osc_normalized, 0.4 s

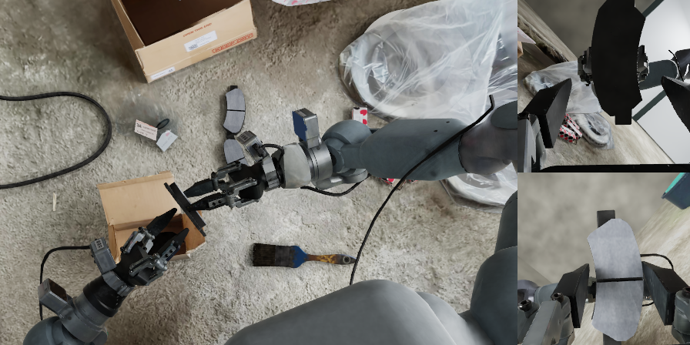R 340 64 307, 0 99 17, 66 13 -74, 46. L 317 93 289, 39 -91 17, -65 -14 74, 73. Camera 108 32 1445, 20 -8 -98, -36 -93 0

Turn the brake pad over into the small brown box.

[0.000, 0.000, 0.000, 0.000, 0.000, 0.000, 1.00, 0.027, -0.064, 0.012, 0.000, 0.000, 0.000, -0.43]
